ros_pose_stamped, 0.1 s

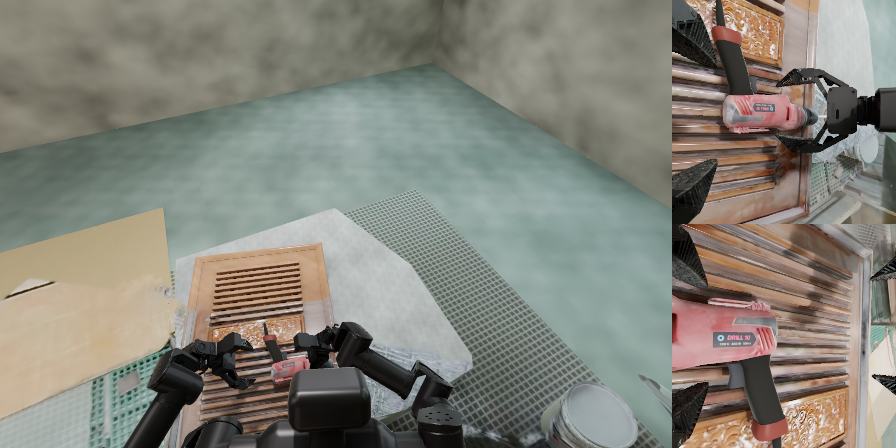R 352 129 155, -11 63 -77, 98 19 1, 94. L 322 241 254, 14 -62 -77, -98 -21 -1, 95. Camera -106 -18 1414, 68 -1 -73, -2 -100 0
right_pose: {position: {x: 0.3518, y: 0.1291, z: 0.1548}, orientation: {x: -0.596, y: -0.726, z: -0.221, w: 0.260}}
right_gripper: {position: 0.0944}
left_pose: {position: {x: 0.3222, y: 0.2412, z: 0.2540}, orientation: {x: 0.730, y: -0.595, z: 0.264, w: 0.208}}
left_gripper: {position: 0.0946}

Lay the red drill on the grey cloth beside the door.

right_pose: {position: {x: 0.3458, y: 0.1407, z: 0.1292}, orientation: {x: -0.594, y: -0.727, z: -0.217, w: 0.268}}
right_gripper: {position: 0.0943}
left_pose: {position: {x: 0.3221, y: 0.2443, z: 0.2518}, orientation: {x: 0.734, y: -0.592, z: 0.260, w: 0.206}}
left_gripper: {position: 0.0942}
